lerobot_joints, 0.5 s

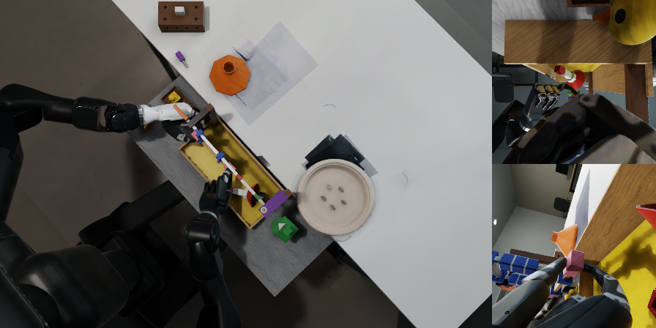R joints -38 -15 53 -5 115 -20 -72, 456 40 36, 79 62 -7, 11 -25 -96, 18, tips -10 88 177, -15 128 188, -23 87 125, -40 84 125, -57 84 116. L joints -37 52 -59 -1 -30 10 14, 441 165 40, 10 -92 -37, 99 10 1, 24, tips 21 97 169, 22 147 174, 26 104 118, 46 107 114, 62 108 107. Camera 437 -63 1102, 6 8 -100, 80 -61 0
{"right_j1.pos": -38.5, "right_j2.pos": -15.0, "right_j3.pos": 52.7, "right_j4.pos": -5.2, "right_j5.pos": 115.3, "right_j6.pos": -19.7, "right_j7.pos": -72.0, "right_grip.pos": 20, "right_thumb_x.pos": -9.7, "right_thumb_y.pos": 88.3, "right_thumb_z.pos": 177.4, "right_index_x.pos": -15.3, "right_index_y.pos": 128.3, "right_index_z.pos": 187.6, "right_middle_x.pos": -22.6, "right_middle_y.pos": 86.9, "right_middle_z.pos": 125.2, "right_ring_x.pos": -39.7, "right_ring_y.pos": 83.9, "right_ring_z.pos": 125.0, "right_little_x.pos": -57.3, "right_little_y.pos": 83.7, "right_little_z.pos": 116.4, "left_j1.pos": -37.0, "left_j2.pos": 51.9, "left_j3.pos": -59.2, "left_j4.pos": -1.4, "left_j5.pos": -29.6, "left_j6.pos": 10.1, "left_j7.pos": 14.3, "left_grip.pos": 26, "left_thumb_x.pos": 21.4, "left_thumb_y.pos": 97.1, "left_thumb_z.pos": 169.1, "left_index_x.pos": 22.4, "left_index_y.pos": 147.0, "left_index_z.pos": 174.2, "left_middle_x.pos": 25.8, "left_middle_y.pos": 104.4, "left_middle_z.pos": 118.1, "left_ring_x.pos": 46.3, "left_ring_y.pos": 106.8, "left_ring_z.pos": 113.8, "left_little_x.pos": 61.7, "left_little_y.pos": 108.2, "left_little_z.pos": 107.3}

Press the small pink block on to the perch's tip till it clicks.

{"right_j1.pos": -38.5, "right_j2.pos": -15.0, "right_j3.pos": 53.2, "right_j4.pos": -5.5, "right_j5.pos": 115.3, "right_j6.pos": -20.4, "right_j7.pos": -71.7, "right_grip.pos": 38, "right_thumb_x.pos": -11.3, "right_thumb_y.pos": 84.8, "right_thumb_z.pos": 178.2, "right_index_x.pos": -15.9, "right_index_y.pos": 133.1, "right_index_z.pos": 188.3, "right_middle_x.pos": -22.6, "right_middle_y.pos": 86.9, "right_middle_z.pos": 125.2, "right_ring_x.pos": -39.7, "right_ring_y.pos": 83.9, "right_ring_z.pos": 125.0, "right_little_x.pos": -57.3, "right_little_y.pos": 83.7, "right_little_z.pos": 116.4, "left_j1.pos": -37.3, "left_j2.pos": 52.4, "left_j3.pos": -60.1, "left_j4.pos": -0.9, "left_j5.pos": -30.2, "left_j6.pos": 10.0, "left_j7.pos": 15.4, "left_grip.pos": 42, "left_thumb_x.pos": 21.4, "left_thumb_y.pos": 94.3, "left_thumb_z.pos": 169.6, "left_index_x.pos": 22.2, "left_index_y.pos": 150.7, "left_index_z.pos": 174.7, "left_middle_x.pos": 25.8, "left_middle_y.pos": 104.4, "left_middle_z.pos": 118.1, "left_ring_x.pos": 46.3, "left_ring_y.pos": 106.8, "left_ring_z.pos": 113.8, "left_little_x.pos": 61.7, "left_little_y.pos": 108.2, "left_little_z.pos": 107.3}
